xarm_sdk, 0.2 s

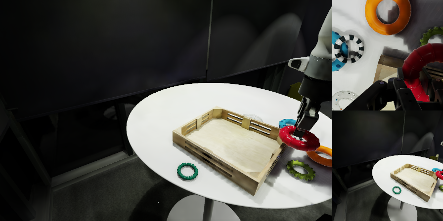R 433 22 98, 3 -2 -100, -43 90 -3, 30. Camera 279 551 396, 77 -42 -48, -49 -87 -4
arm.set_servo_cartesian([433.0, 22.4, 98.5, -178.3, 1.4, -154.7])
arm.set_gripper_position(291)

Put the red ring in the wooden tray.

arm.set_servo_cartesian([485.0, 103.5, 98.4, -180.2, 0.1, -154.9])
arm.set_gripper_position(2)
